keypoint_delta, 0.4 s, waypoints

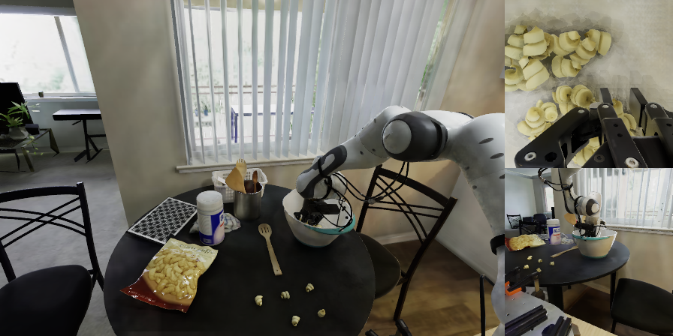R 241 693 854, -13 99 -4, -96 -13 -23, 23. Camera 736, 1 42 91, 100 -2 0

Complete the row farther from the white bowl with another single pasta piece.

R496520499496499500505500501
